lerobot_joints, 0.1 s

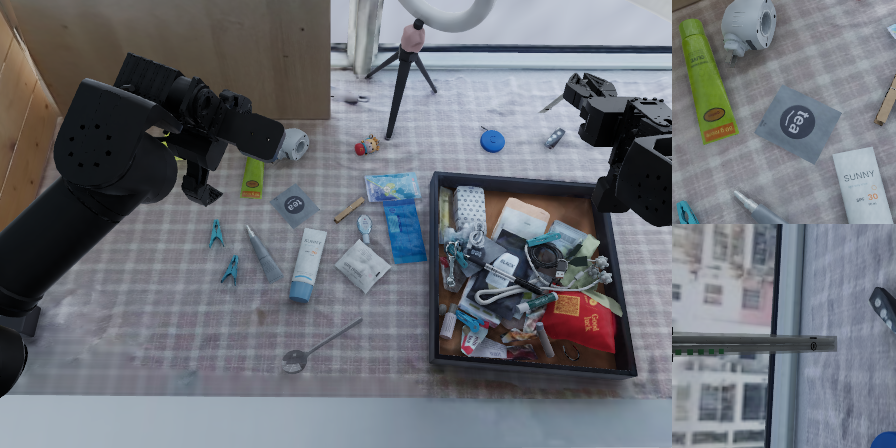R joints -44 -46 16 -82 128 -53 16, 718 -428 214, 88 -8 -46, 5 100 -8, 12. L joints -70 37 -59 -93 -31 25 -93, 574 152 199, 32 -6 -95, -87 38 -32, 108. Camera 155 3 863, 42 -2 -91, -1 -100 2
{"right_j1.pos": -43.6, "right_j2.pos": -45.6, "right_j3.pos": 16.4, "right_j4.pos": -81.6, "right_j5.pos": 127.8, "right_j6.pos": -52.9, "right_j7.pos": 15.5, "right_grip.pos": 11, "left_j1.pos": -70.2, "left_j2.pos": 37.0, "left_j3.pos": -59.2, "left_j4.pos": -93.3, "left_j5.pos": -30.9, "left_j6.pos": 25.0, "left_j7.pos": -92.7, "left_grip.pos": 100}

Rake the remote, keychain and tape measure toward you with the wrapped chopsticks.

{"right_j1.pos": -44.7, "right_j2.pos": -49.5, "right_j3.pos": 21.7, "right_j4.pos": -79.1, "right_j5.pos": 128.6, "right_j6.pos": -48.9, "right_j7.pos": 11.5, "right_grip.pos": 0, "left_j1.pos": -70.2, "left_j2.pos": 37.0, "left_j3.pos": -59.2, "left_j4.pos": -93.3, "left_j5.pos": -30.9, "left_j6.pos": 25.0, "left_j7.pos": -92.7, "left_grip.pos": 100}
